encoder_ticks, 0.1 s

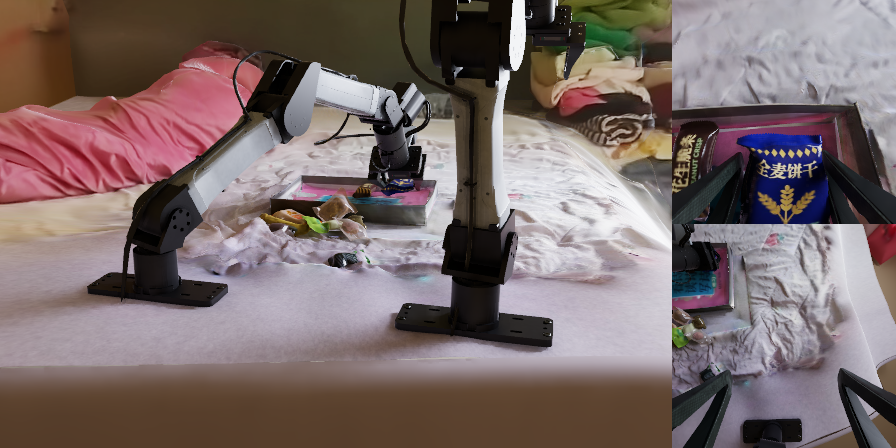R joints -12 76 99 -85 -5 -11, 268 -273 309, 48 -1 -88, -1 -100 1, 98. L joints -26 153 137 -36 -14 -22, 606 -15 33, 64 -4 -77, 0 -100 5, 68. Camera -917 -303 420, 92 26 -29, 27 -96 0
1910,2911,3178,1079,1987,1925,98,1755,3790,3607,1634,1890,1797,68

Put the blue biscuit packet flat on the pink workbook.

1910,2911,3178,1079,1987,1925,98,1755,3791,3611,1639,1885,1799,63
